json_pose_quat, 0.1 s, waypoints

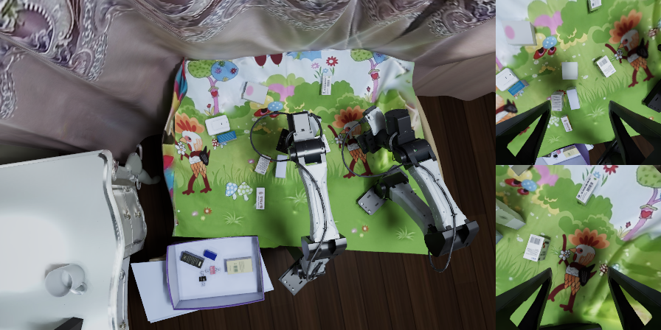R 206 -266 134, 48 -7 -88, -16 -99 -1, 81. L 331 -60 208, 9 -21 -97, -89 -45 1, 84. Camera 335 159 1288, 6 -6 -100, -70 -71 0
{"right": {"position": [0.206, -0.266, 0.134], "rotation": [0.015, 0.965, -0.080, 0.248], "gripper": 0.081}, "left": {"position": [0.331, -0.060, 0.208], "rotation": [0.067, 0.847, -0.519, 0.095], "gripper": 0.084}}

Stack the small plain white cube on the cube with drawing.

{"right": {"rotation": [0.017, 0.965, -0.076, 0.251]}, "left": {"position": [0.330, -0.058, 0.213], "rotation": [0.066, 0.849, -0.514, 0.101], "gripper": 0.085}}
